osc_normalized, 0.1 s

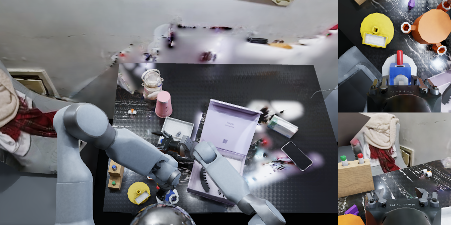R 537 91 63, 36 85 -38, 92 -40 -2, 74. L 277 -5 78, -4 -5 -100, 77 -64 0, 48. Camera -31 -5 1344, 49 0 -87, 3 -100 1

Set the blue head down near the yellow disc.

[0.000, 0.000, 0.000, 0.000, 0.000, 0.000, -0.48, 0.006, -0.001, -0.028, 0.004, -0.016, 0.012, 0.93]
